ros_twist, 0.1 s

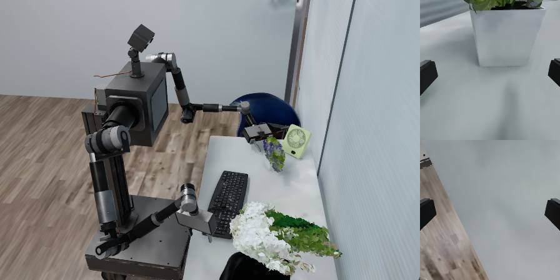R 435 -462 102, 11 15 -98, 95 -30 7, 82. L 673 280 46, 48 -84 -26, -87 -50 0, 81. Base. Camera 644 -1477 1285, -14 81 -56, 99 17 0

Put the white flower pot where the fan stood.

right_twist: {linear: {x: 0.000, y: 0.000, z: 0.000}, angular: {x: 0.00, y: 0.00, z: 0.00}}
right_gripper: {position: 0.082}
left_twist: {linear: {x: 0.032, y: -0.039, z: -0.011}, angular: {x: 0.05, y: 0.01, z: 0.11}}
left_gripper: {position: 0.082}
cmd_vel: {linear: {x: 0.000, y: 0.000}, angular: {z: 0.00}}
